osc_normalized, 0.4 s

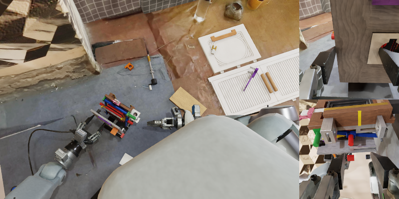R 268 -84 149, 52 85 3, -1 4 -100, 39. L 398 104 180, 42 -87 -27, -90 -44 0, 60. Camera 98 18 1202, 25 -15 -96, -52 -85 0

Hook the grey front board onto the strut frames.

[0.000, 0.000, 0.000, 0.000, 0.000, 0.000, 0.22, 0.045, -0.093, 0.013, -0.026, -0.014, 0.006, 0.05]
